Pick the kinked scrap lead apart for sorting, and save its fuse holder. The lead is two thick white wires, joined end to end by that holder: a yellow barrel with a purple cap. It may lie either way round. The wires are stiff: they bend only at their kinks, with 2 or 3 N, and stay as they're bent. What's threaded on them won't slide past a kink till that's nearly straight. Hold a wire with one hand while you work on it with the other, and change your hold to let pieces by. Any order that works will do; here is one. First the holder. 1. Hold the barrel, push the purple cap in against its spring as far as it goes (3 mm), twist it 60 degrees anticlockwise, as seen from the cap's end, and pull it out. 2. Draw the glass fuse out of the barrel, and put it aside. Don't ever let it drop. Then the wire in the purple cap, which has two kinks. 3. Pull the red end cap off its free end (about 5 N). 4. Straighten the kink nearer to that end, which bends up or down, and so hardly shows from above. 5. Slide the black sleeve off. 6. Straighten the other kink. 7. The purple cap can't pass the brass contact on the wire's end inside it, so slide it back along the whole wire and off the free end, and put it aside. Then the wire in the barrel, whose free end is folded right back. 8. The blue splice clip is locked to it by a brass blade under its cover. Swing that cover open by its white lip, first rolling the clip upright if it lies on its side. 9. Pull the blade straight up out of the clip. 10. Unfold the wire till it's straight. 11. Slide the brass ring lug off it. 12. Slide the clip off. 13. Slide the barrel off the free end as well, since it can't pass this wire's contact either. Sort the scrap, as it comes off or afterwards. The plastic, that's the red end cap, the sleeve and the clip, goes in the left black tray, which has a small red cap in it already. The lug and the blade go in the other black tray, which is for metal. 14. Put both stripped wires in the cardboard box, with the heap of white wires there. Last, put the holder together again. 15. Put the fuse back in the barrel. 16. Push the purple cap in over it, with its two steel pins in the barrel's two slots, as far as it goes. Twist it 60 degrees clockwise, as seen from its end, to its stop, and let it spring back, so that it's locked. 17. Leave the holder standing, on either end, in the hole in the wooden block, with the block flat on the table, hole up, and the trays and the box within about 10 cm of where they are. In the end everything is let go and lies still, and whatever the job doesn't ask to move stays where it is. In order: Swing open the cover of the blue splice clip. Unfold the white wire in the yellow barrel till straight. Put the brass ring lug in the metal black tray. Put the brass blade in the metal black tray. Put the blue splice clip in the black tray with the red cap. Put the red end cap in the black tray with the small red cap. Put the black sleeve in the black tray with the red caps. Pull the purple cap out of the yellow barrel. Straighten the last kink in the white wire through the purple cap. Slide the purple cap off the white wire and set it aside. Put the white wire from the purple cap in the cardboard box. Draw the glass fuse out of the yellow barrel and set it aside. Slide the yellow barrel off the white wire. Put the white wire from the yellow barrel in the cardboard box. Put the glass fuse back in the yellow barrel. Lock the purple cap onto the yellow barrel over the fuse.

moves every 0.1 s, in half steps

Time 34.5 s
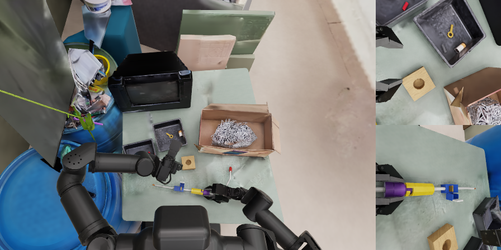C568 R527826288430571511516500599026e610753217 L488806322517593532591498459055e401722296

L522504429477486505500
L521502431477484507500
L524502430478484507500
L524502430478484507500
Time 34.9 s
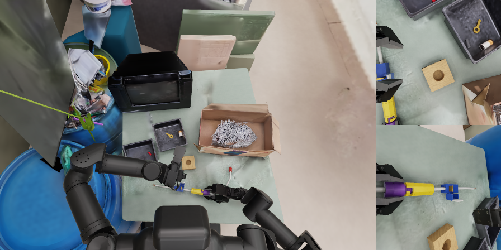C568 R527826288430571511516500599026e610753217 L491807308508598518596498472055e406725298

L523504427477482507500
L523510432477482507500
L523516432477484505500e540510514
L516532453484490503500e535504514
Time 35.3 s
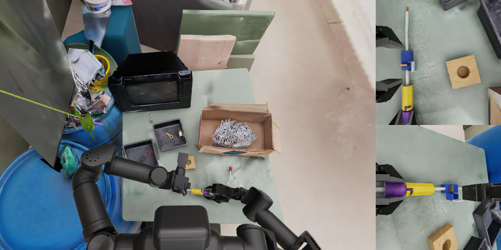C568 R527826288430571511516500599026e610753217 L495810295502600503599498484055e412729300

L507542475492496504500
L501542485496496505500
L503524491
L501520496
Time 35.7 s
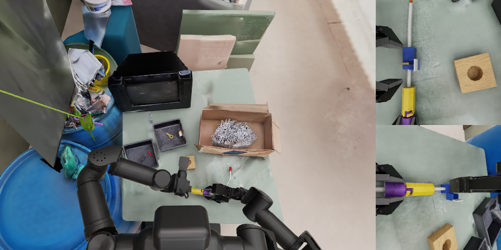C568 R527826288430571511516500599026e610753217 L496816292500600501599500486055e416731301

L502522501e511492506
L501524498e513490506
L499518502
L499514502
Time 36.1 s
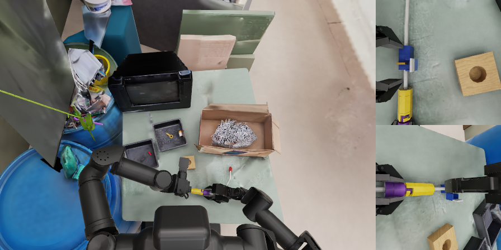C568 R527826288430571511516500599026e610753217 L495820292500600500599500486055e417731301

L500514500
L501514498
L501514498
L502512501
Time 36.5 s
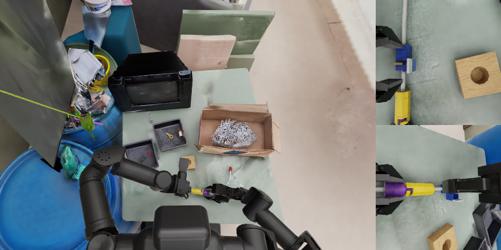C568 R527826288430571511516500599026e610753217 L495822292500600501599500486055e418732301

L502508501
hold
hold
hold
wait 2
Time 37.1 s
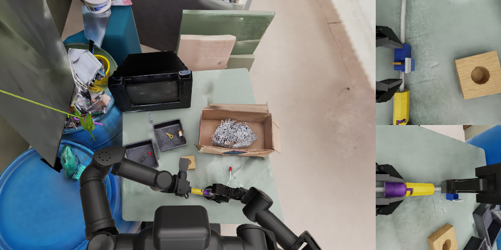C568 R527826288430571511516500599026e610753217 L496823293500600500599500486055e418732301

L500500500498500499460
L500500500498502499460
L499498502500500500460
L499498502501500498474
